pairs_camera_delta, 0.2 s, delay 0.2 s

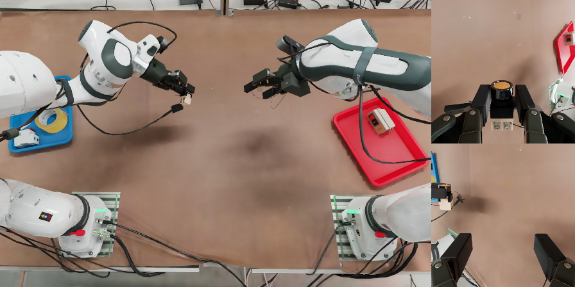R 134 -171 866, -62 24 75, 78 12 61, 75. L -104 -190 919, 64 27 72, 75 -3 -66, 34. Camera 1033, -2 -31 -95

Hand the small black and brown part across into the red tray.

R: position x=-84 y=-13 z=-11 rotation rx=-3.1 ry=-4.2 rz=+5.3 grip=-1 | L: position x=+97 y=-19 z=-1 rotation rx=-5.6 ry=+2.8 rz=-9.1 grip=-34
